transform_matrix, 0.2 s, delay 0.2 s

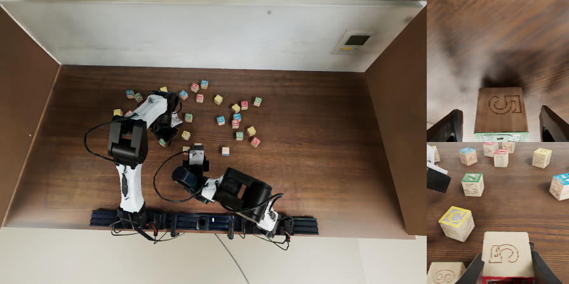R 288 39 64, 94 5 -33, 4 -100 -4, 30. L 337 199 24, -30 19 -93, -53 -85 -1, 56. Camera -9 -43 933, 36 2 -93, 4 -100 0
right matrix: 0.333 0.038 0.942 0.288 -0.023 -0.999 0.048 0.039 0.943 -0.038 -0.332 0.064; gripper: 0.030
left matrix: 0.793 -0.531 -0.299 0.337 -0.495 -0.847 0.194 0.199 -0.356 -0.006 -0.935 0.024; gripper: 0.056

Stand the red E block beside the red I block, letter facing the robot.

right matrix: 0.345 0.036 0.938 0.289 0.021 -0.999 0.030 0.034 0.938 0.009 -0.346 0.036; gripper: 0.019
left matrix: 0.795 -0.524 -0.307 0.337 -0.490 -0.852 0.186 0.198 -0.359 0.002 -0.933 0.022
